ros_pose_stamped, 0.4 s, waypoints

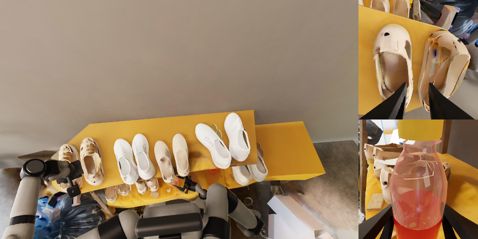R 226 -6 98, 37 92 -10, 93 -38 0, 52. L 234 444 434, 4 17 -99, -39 91 14, 26. Camera 12 -40 1313, 47 -2 -88, -9 -100 -2
right_pose: {position: {x: 0.2260, y: -0.0059, z: 0.0978}, orientation: {x: -0.614, y: -0.414, z: -0.558, w: 0.375}}
right_gripper: {position: 0.0523}
left_pose: {position: {x: 0.2340, y: 0.4435, z: 0.4339}, orientation: {x: -0.199, y: 0.976, z: 0.079, w: 0.034}}
left_gripper: {position: 0.0259}

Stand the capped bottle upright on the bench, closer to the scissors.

right_pose: {position: {x: 0.2243, y: -0.0058, z: 0.0960}, orientation: {x: -0.613, y: -0.414, z: -0.557, w: 0.377}}
right_gripper: {position: 0.0118}
left_pose: {position: {x: 0.2114, y: 0.4428, z: 0.4471}, orientation: {x: -0.192, y: 0.978, z: 0.064, w: 0.057}}
left_gripper: {position: 0.0273}
